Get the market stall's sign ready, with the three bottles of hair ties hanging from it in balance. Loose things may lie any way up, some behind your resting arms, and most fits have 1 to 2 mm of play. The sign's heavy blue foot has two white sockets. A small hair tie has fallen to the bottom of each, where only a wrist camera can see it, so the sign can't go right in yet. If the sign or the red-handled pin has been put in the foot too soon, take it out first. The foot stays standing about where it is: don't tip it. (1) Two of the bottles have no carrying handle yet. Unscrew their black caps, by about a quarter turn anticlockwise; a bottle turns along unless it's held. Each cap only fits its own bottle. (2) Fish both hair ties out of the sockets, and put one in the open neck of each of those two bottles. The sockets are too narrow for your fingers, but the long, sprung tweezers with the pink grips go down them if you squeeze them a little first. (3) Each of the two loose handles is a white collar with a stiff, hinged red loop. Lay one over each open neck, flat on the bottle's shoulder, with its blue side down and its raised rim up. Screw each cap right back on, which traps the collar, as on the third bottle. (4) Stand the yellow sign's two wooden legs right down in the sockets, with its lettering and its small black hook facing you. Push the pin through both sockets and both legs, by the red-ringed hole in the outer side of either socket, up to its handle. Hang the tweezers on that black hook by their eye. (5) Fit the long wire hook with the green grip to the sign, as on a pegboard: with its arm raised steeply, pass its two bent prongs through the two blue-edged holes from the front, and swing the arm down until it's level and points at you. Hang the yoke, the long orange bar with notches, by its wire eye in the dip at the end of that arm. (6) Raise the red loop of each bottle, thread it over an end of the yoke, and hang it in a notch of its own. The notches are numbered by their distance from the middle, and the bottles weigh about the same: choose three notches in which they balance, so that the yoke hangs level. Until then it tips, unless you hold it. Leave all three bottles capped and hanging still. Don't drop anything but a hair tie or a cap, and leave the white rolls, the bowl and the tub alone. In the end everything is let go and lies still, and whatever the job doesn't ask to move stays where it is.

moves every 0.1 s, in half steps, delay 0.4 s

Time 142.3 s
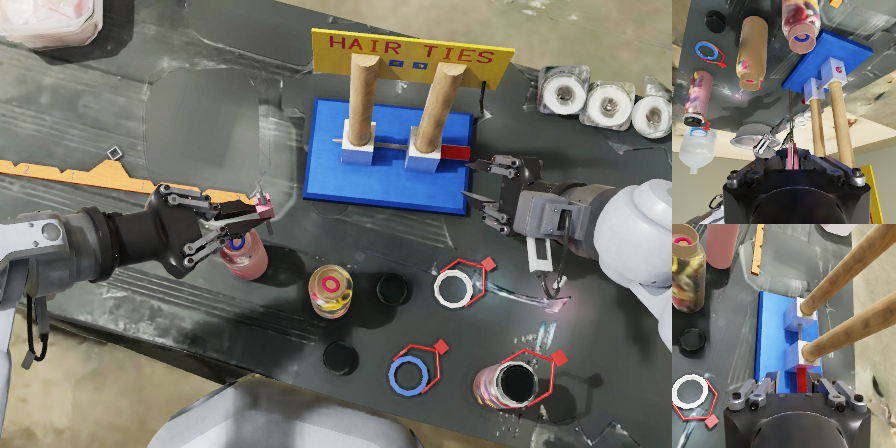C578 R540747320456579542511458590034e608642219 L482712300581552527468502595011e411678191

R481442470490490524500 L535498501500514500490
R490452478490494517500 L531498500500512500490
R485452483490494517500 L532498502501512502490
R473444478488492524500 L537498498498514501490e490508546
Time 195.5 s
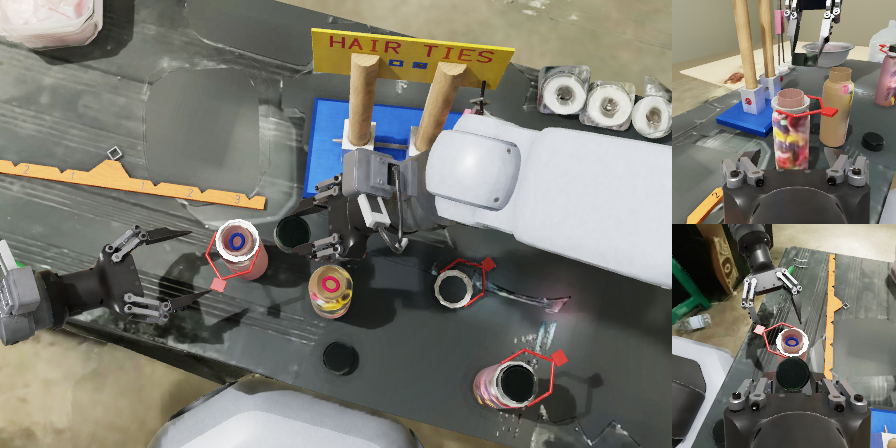C578 R486737300440580500500500600041e586614267 L457758296585542533536500407080e363653228

R477502500501498512490 L518514512501500502490
R479504498499496511490 L524512510500500500493e522522496
R484506500498498509490 L517508510e519518493
R484502502500500506490 L510506514
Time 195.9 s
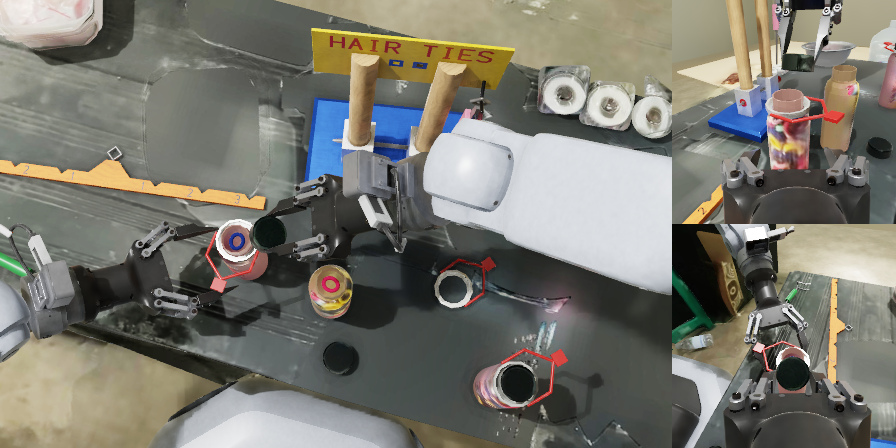C578 R478737301430571498497500600041e584621266 L466762298585542532536500407078e369659229

R489504499500500506490 L507508511
R487500499500498506490 L511506509
R489504499500498506490 L511506509
R485502500500498506490e498522492 L510506508
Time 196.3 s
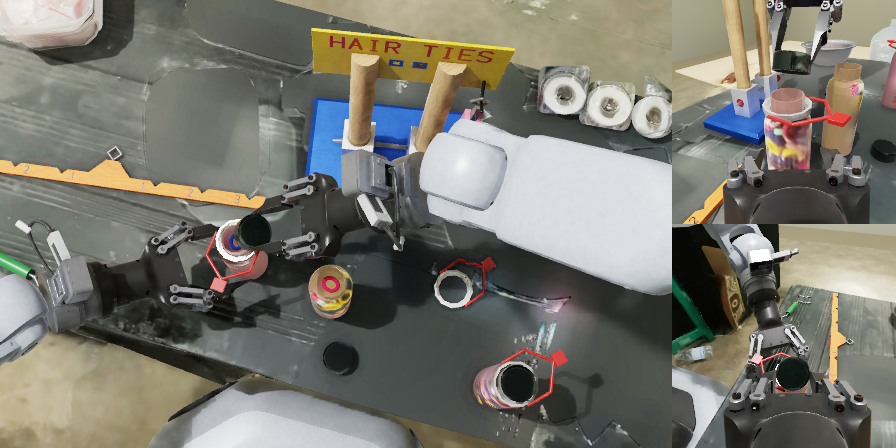C578 R475737301425566497495500600041e582624266 L470763299585542532536499407071e372663229

R493504498 L506504507
L501502504
R504502501
hold
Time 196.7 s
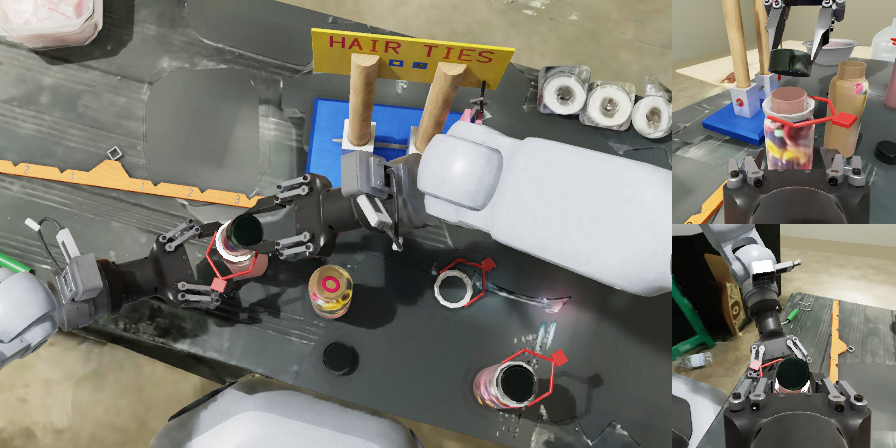C578 R472738301422562496494499600041e581627266 L472765301585542532536499407070e374664229

hold
hold
hold
R499500498
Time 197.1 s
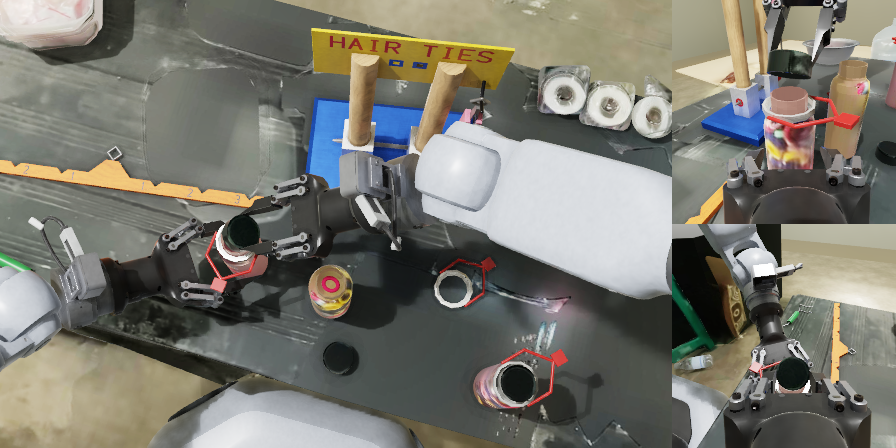C578 R471738301421562496494499600041e581629265 L473765301585542532536499407070e375665229

R501500498
R499504498
R497508497
R497512497
R498512499
R498512501
R498512499
